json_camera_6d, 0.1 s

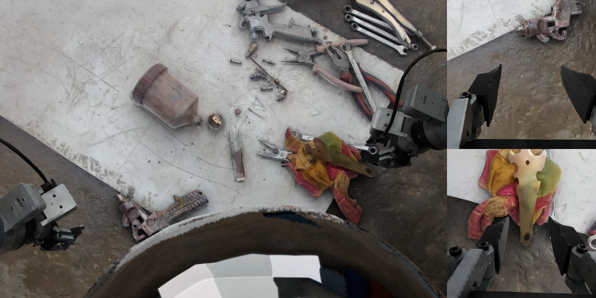R 271 4 1159, -39 20 90, 30 -90 33, 37. L -263 115 1080, 28 1 96, 54 82 -16, 56. Camera 1249, 0 -21 -98
{"right": {"position": [0.271, 0.004, 1.159], "rotation": [-0.873, -0.394, -0.288, 0.296, -0.897, 0.328], "gripper": 0.037}, "left": {"position": [-0.263, 0.115, 1.080], "rotation": [0.792, -0.567, -0.226, 0.543, 0.824, -0.162], "gripper": 0.056}}

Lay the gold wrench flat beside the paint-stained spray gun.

{"right": {"position": [0.272, 0.004, 1.159], "rotation": [-0.873, -0.394, -0.288, 0.296, -0.897, 0.328], "gripper": 0.038}, "left": {"position": [-0.263, 0.115, 1.080], "rotation": [0.792, -0.567, -0.226, 0.544, 0.823, -0.163], "gripper": 0.057}}
